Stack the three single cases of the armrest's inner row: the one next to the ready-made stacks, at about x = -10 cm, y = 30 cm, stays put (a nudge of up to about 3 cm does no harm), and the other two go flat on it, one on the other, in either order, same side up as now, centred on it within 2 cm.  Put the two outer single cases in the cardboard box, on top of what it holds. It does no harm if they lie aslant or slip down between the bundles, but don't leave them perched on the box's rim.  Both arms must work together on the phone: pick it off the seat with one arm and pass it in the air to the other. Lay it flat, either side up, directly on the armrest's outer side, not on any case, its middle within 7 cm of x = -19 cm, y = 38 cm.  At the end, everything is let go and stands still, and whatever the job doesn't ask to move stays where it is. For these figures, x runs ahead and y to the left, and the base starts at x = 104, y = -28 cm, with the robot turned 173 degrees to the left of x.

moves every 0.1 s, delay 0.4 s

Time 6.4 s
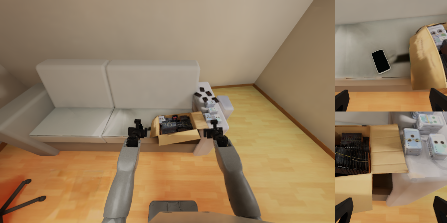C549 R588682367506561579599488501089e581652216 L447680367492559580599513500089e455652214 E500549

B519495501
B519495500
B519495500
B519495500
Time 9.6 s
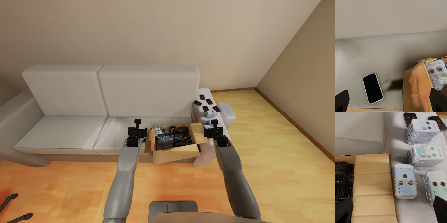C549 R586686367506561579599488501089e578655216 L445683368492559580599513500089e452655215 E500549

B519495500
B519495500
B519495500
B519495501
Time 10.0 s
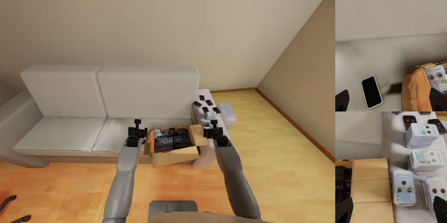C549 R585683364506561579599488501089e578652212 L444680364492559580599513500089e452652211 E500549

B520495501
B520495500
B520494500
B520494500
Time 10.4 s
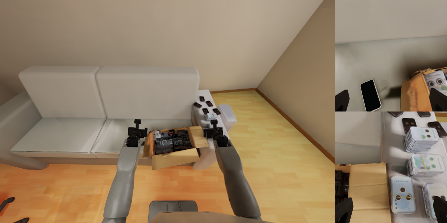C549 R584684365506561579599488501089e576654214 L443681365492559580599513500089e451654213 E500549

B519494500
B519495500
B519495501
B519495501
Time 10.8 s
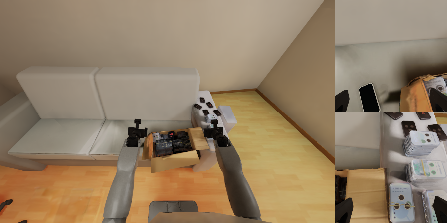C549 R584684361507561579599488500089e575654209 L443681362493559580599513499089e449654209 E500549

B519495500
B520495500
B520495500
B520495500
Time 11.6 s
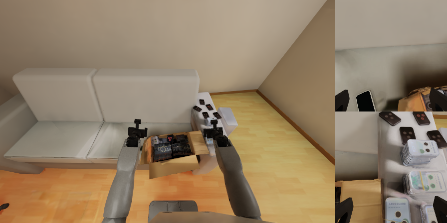C549 R583683366506561579599488501089e576653214 L442681365492559580599513500089e450653213 E500549

B519495500
B519494500
B519494500
B519494500
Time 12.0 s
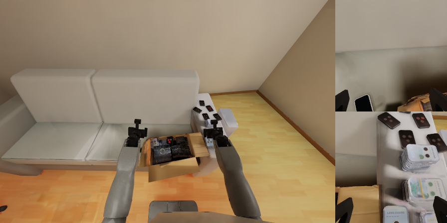C549 R587684364506561579599488501089e579654212 L446681364492559580599513500089e454654211 E500549

B520495500
B520495500
B520495500
B520495500
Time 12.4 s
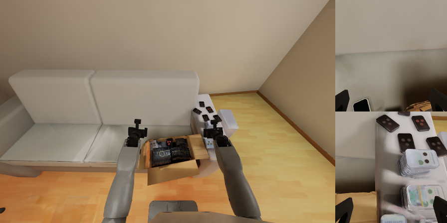C549 R589684367507561579599488500089e580654216 L448682368493559580599513499089e454654216 E500549

B519495500
B519495501
B519495501
B519495500
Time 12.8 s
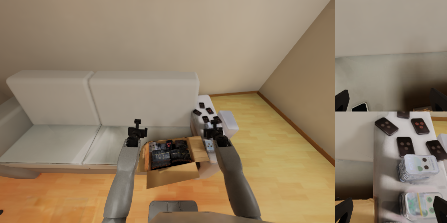C550 R585686363507561579599488501089e576656211 L444684363493559580599513500089e451656211 E500549

B519495500
B520495500
B520495501
B520495500
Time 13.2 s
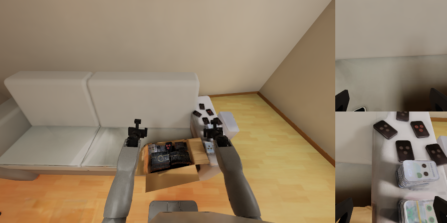C549 R587684366506561579599488501089e579654214 L446681366492559580599513500089e454654214 E500549

B519494500
B519494501
B519494501
B519495500
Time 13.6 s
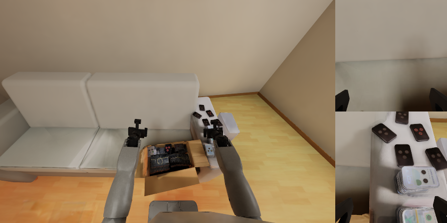C549 R585685364507561579599488501089e576655212 L444682364493559580599513500089e451655212 E500549

B520495500
B520495500
B520495500
B519495500
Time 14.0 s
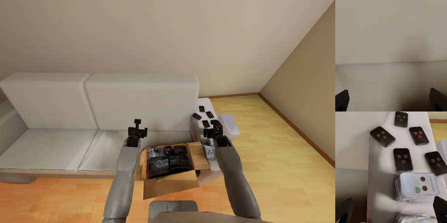C549 R584685360505561579599488503089e578655208 L443683358491559580599513501089e452655206 E500549

B519495500
B519495500
B519495500
B519495501
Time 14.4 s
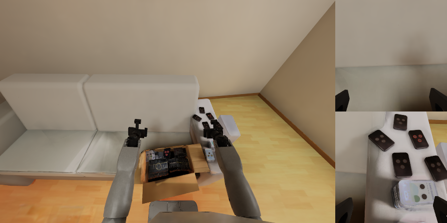C549 R586685366506561579599488502089e579655214 L446683365492559580599513500089e454655213 E500549

B520495501
B520495500
B520495500
B520494500
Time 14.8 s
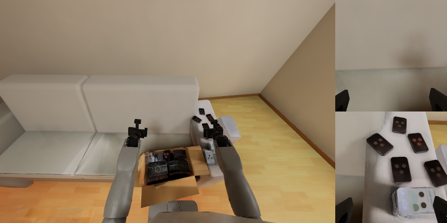C550 R585686360505561579599488503089e580656208 L444683357491559580599513502089e455656205 E500549

B519494500
B519494500
B519495500
B519495501
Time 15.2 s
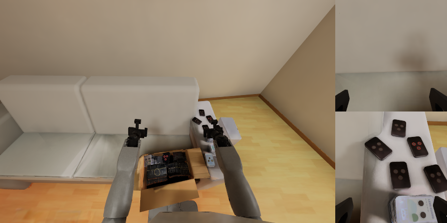C548 R582680365507561579599488500089e573650213 L441677366493559580599513499089e447650213 E500549

B519495501
B519495500
B519495500
B520495500
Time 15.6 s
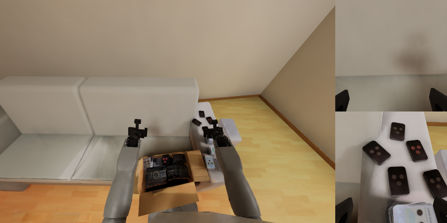C549 R586685365506561579599488501089e579655214 L445683365492559580599513500089e453655212 E500549

B520495501
B520495500
B520495500
B519495500
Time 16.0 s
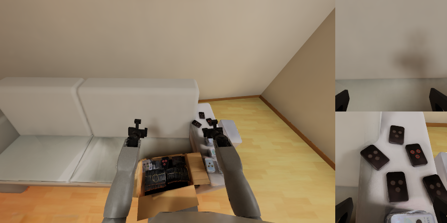C549 R586684364506561579599488501089e578653212 L445681364492559580599513500089e452653211 E500549

B514496500
B509497500
B505498500
hold
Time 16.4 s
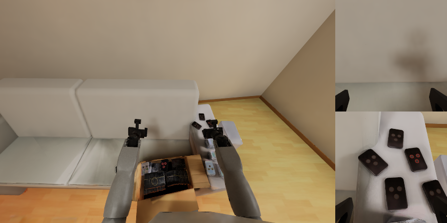C549 R584683364506561579599488501089e576653212 L443681364492559580599513500089e450653211 E500549

hold
hold
hold
R499500501e500500501
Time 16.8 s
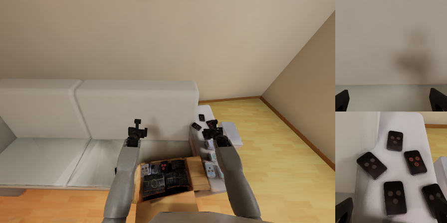C549 R583683362507561579599488501089e575653210 L442681362493559580599513500089e449653210 E500549

R496498503500499500500e502500503
R492496507501498501500e505499506
R487492511501497501500e507499510
R485489515501495501500e510499513
R484487517501494501500e513498516
R481486518501494502500e516497518
R478486519501493502500e518496520
R477485520501492501500e519495522
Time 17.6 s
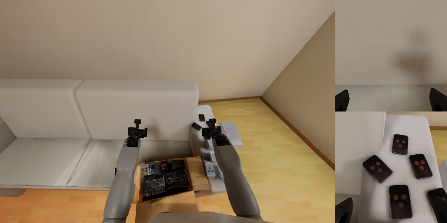C549 R579682364503560580599490504089e577653212 L442681362493559580599513500089e449653210 E500549

R477484520501492500500e521494525
R476484519500492501500e523492526
R476485518500491501500e525490527
R479485518499491500500e526489529
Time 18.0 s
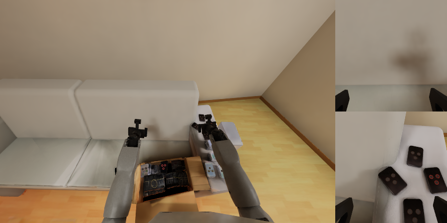C549 R570677370494559581599493513089e582652219 L442681362493559580599513500089e449653210 E500549

R482486516499491499500e527487529
R484488515498491498500e528485530
R487491513497491498500e530482529
R491493511496492498500e531480529
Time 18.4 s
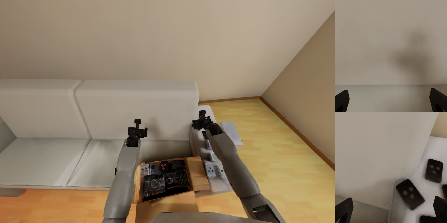C549 R558672377482559579597496525089e590649228 L442681362493559580599513500089e449653210 E500549

R497494510496493497500e531478528
R503496509496494496500e532476527
R509499507495494496500e532475525
R515500506495495496500e532473524
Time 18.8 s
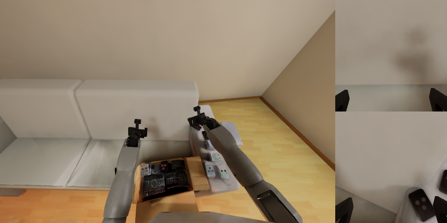C549 R548669381472562573592497538089e600643239 L442681362493559580599513500089e449653210 E500549

R521502506494497495500e532471522
R526503505494498495500e532469521
R532502505493499495500e531469519
R538502504493500494500e531468516
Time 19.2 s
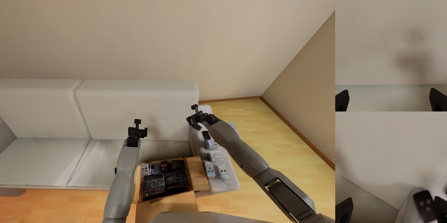C549 R546670382467568565588497548089e612634249 L442681362493559580599513500089e449653210 E500549

R543502504493501494500e530467514
R546501503493502495500e529467511
R550500502493503495500e528467508
R552499501494504495500e527467506
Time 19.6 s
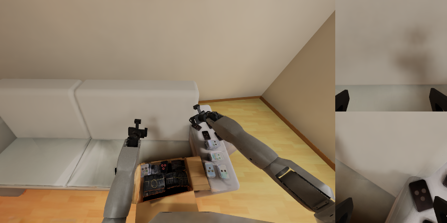C549 R554673381468576556586498551089e623624256 L442681362493559580599513500089e449653210 E500549

R554498500494505495500e526468504
R555497499494505496500e524469502
R556496498494506496500e523470500
R555495497494506497500e521472499
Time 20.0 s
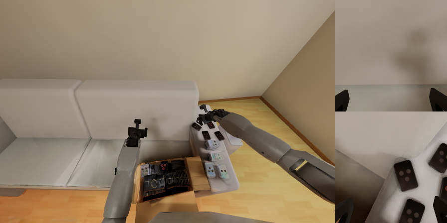C549 R569676380474584548587499550089e633612260 L442681362493559580599513500089e449653210 E500549

R552494496495507497500e519474497
R550493496496507498500e518475496
R547494495496506498500e516477496
R544494495496506498500e514480496
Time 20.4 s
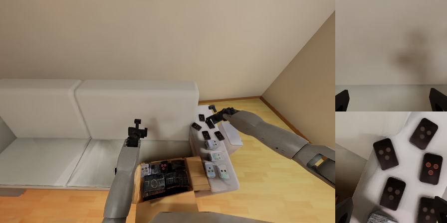C549 R588677378481589541590499544089e642601260 L442681362493559580599513500089e449653210 E500549

R539493495497506498500e512482495
R533493495497505499500e510485495
R529494495498504499500e509488496
R524495497498504499500e507490496
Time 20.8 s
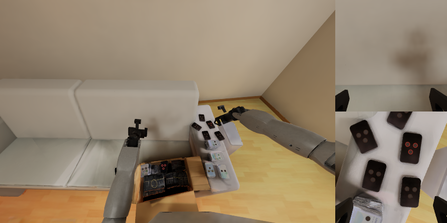C549 R606676375486592536593500537089e649592259 L442681362493559580599513500089e449653210 E500549

R517497497499503499500e505492497
R510498498e503495499
R505498500e501498499
R502499500
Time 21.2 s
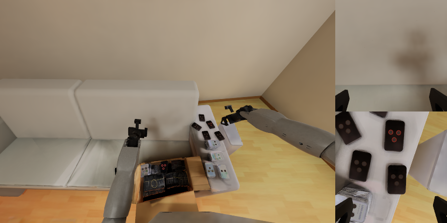C549 R617675373489594533595500531089e652587257 L442681362493559580599513500089e449653210 E500549

R501500500
hold
hold
hold
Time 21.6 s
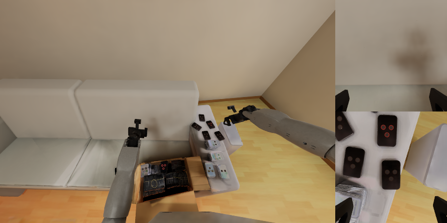C549 R621675372491594532596499529089e653586257 L442681362493559580599513500089e449653210 E500549

R500507500e500507500 L500507500e500507500
R500514500e500514500 L500514500e500514500
R500520500e500520500 L500520500e500520500
R500523499e500523500 L500523500e500523500
R500524500e500524500 L500524500e500523500
R501524500e500523500 L500523500e500524500
R500524499e500523500 L500524500e500524500
R500523500e500524500 L500524500e500524500
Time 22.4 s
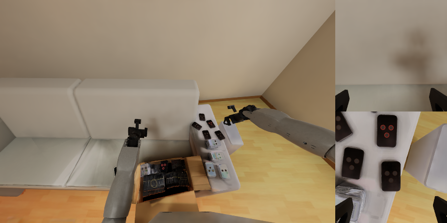C549 R624676376491594533596499529089e657587260 L446682364492559580599513500089e454655212 E500549

R501523500e500524500 L500523500e500523500
R501524500e500523500 L500523500e500523500
R501523500e500523500 L499523500e500523500
R501523500e500523500 L500524500e500523500
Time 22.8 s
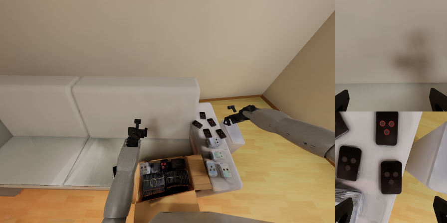C550 R622677372491594532596499529089e655588257 L443683362492559580599513500089e451656209 E500549

R500524500e500524500 L500524500e500524500
R501523500e500524500 L500524500e500524500
R500523500e500524500 L500524500e500524500
R501523500e500523500 L500523500e500523500
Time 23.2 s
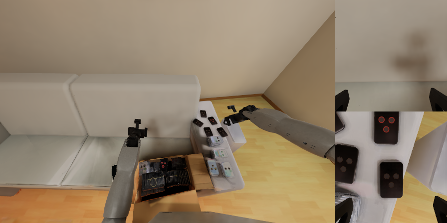C550 R626676374490594532595499530089e660587259 L447682361491559580599513501089e457655208 E500549

R501524500e500523500 L500523500e500523500
R501524500e500523500 L500523500e500523500
R500523500e500523500 L500524500e500524500
R500523500e500524500 L500524500e500524500
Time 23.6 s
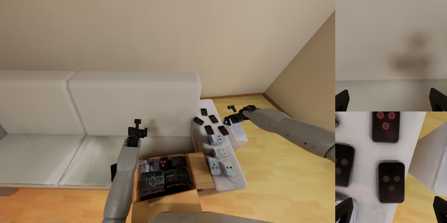C549 R622676373491594533596499529089e654587257 L443682362492559580599513500089e450654210 E500549

R501523500e500524500 L500524500e500524500
R501524500e500524500 L500524500e500523500
R501524500e500523500 L500523500e500523500
R501524500e500523500 L500523500e500523500
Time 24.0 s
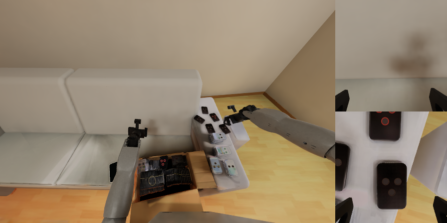C549 R624677373491594533596499528089e656588257 L445683364493559580599513499089e451655211 E500549

R500518500e500517500 L500517500e500518500
R500511500e500512500 L500511500e500512500
R499507500e500507500 L500507500e500507500
R500505500e500505500 L500505500e500507500
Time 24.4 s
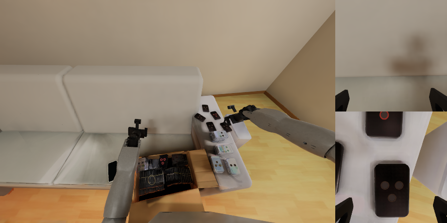C549 R625677375491594533596499529089e658588259 L446683364492559580599513500089e454655211 E500549

R500505500e501505501 L500505500e499507500
R500505500e500506501 L500505500e499507500
R500504501e500505501 L500505500e500506500
R500505500e500505501 L500505500e500506500
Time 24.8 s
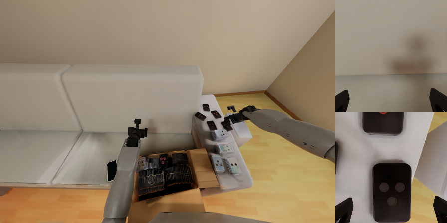C549 R622674379490594532595499532089e658585265 L443681362490559580599513503089e455653210 E500549

R499505500e500505501 L500504500e500507500
R500506499e501506500 L500504500e500508500
R500506500e500506501 L500505500e500508500
R500505500e500505501 L500505500e500506500
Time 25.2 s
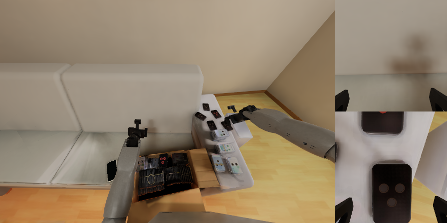C549 R622674379490594532595499532089e658585265 L443681362490559580599513503089e455653210 E500549

R500504501e500505501 L500505500e500506500
R500505500e500506501 L500505500e500507500
R500506499e501506500 L500505500e500508500
R500506500e500506501 L500505500e500507500
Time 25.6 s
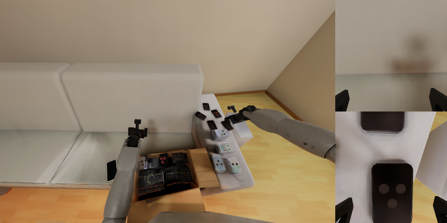C549 R620676372491594532596499529089e652587257 L441683362492559580599513500089e448655210 E500549

R501505501e500505501 L500504500e500506500
R500504500e500504501 L500503500e499505500
R499503500e500503501 L500503500e499505500
R500502500e501503501 Le500505500
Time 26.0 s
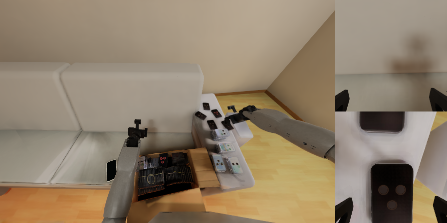C549 R620676372491594532596499529089e652587257 L441683362492559580599513500089e448654210 E500549

Re501503501 Le500505500
R500502500e501503501 Le500505500
R500503500
R500503500
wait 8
R500497500e500497500 L500497500e500497500
R500497500e500497500 L500497500e500497500
R500497500e500497500 L500497500e500497500
R500497500e500498500 L500498500e500498500
R500498500e500498500 L500498500e500498500
Re500498500 L500498500e500498500
R499498500
R500497500
R500498500 L500498500
hold
R500498500
R500498500 L500498500
R500498500 L500498500
R500498500 L500498500
R500498500
R501498500
R500498500
hold
L500498500
hold
hold
R500498500
R500498500
hold
R500498500
hold
L500498500
L500498500
hold
hold
hold
R499500502499500500491
R498501505499500501491 L501498501
R497502505500500501495
R495502506 L500498500
R495502506e497491510
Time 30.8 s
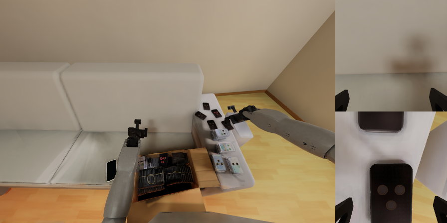C549 R620676372491594533596499529087e652587257 L441683362492559580599513500089e448654210 E500549

R496502505e497489511
R496497509 L500498500
R497493514 L500498500
R496496511 L500498500
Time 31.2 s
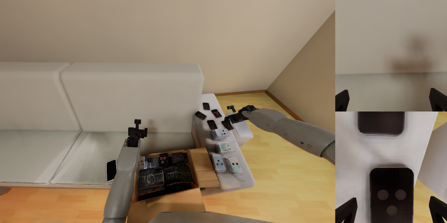C549 R620678373490594532596500529080e651588258 L441683362492559580599513500089e448654210 E500549

R495501506
R494503505e496492511
R496503504e496490511
R497500507
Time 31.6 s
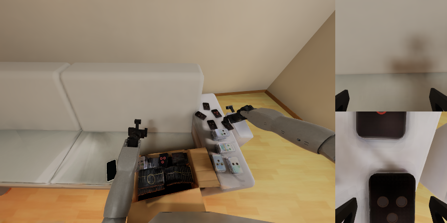C549 R619679376491594532596500529080e650586261 L441683362492559580599513500089e448654210 E500549

R497495512
R497498508
R496503502
R498506500
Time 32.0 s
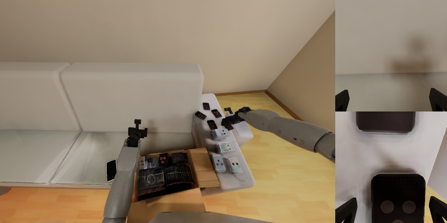C549 R618683375491595530596500529080e649585264 L441683362492559580599513500089e448654210 E500549

R499505499
R499506499
R499505500
R499505500
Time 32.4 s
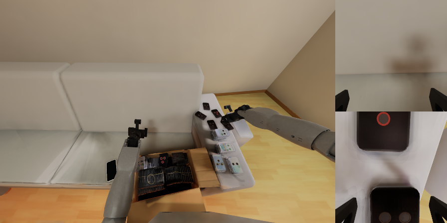C549 R617682379490594532596500528080e648585266 L441683362492559580599513500089e448654210 E500549

R498506500
R498506500
R498506500
R498507499
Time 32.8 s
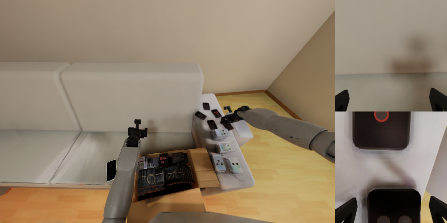C549 R618684378491594532596500528080e647586266 L441683362492559580599513500089e448654210 E500549

R497508499 L500498500
R500500500500500500500
hold
hold
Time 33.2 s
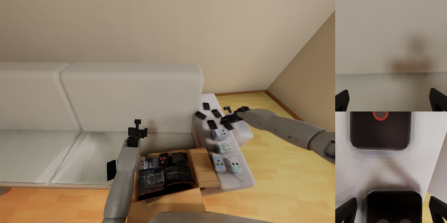C549 R618685379490594532596501528080e647587266 L441683362492559580599513500089e448654210 E500549

hold
R500501500500500500460
R500501500500500500460
R501501500500500499460
R503500499500500499468
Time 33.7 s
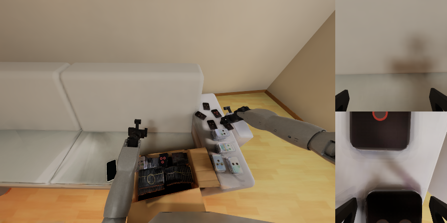C549 R618685379489594532596502528080e646587266 L441683362492559580599513500089e448654210 E500549

R503500499500500499468
R503500499500500499468
R503491500
R503482499
